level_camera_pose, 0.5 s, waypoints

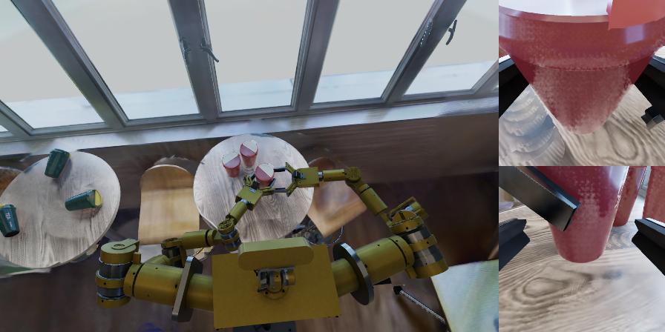R 67 1239 570, -97 23 3, 3 -1 100, 91. L 48 1219 584, 42 47 77, 88 1 -48, 78. Camera 1318, -2 89 46, 100 2 0
R517810392403523503503499600091 L512805396542547577588501452078

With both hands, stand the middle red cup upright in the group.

R510811393402521505505499600091 L512805396542547577588501452068
